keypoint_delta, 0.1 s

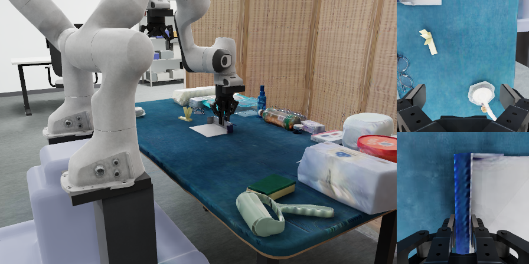R 102 378 1340, 0 100 0, -88 0 -48, 16. L -175 92 1458, -1 100 0, -89 -1 -46, 85. Camera 411, 0 30 95, 100 1 0

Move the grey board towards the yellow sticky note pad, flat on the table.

R500500501528499514472499483
